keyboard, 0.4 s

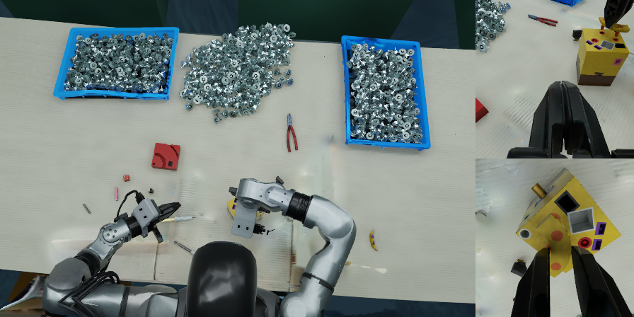R 38 1028 210, 2 100 2, -97 1 26, 16. L -145 1009 203, 81 33 49, 52 -1 -86, 0. Camera 1158, 1 95 31, 100 -1 0

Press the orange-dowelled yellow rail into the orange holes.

R> a1 x16
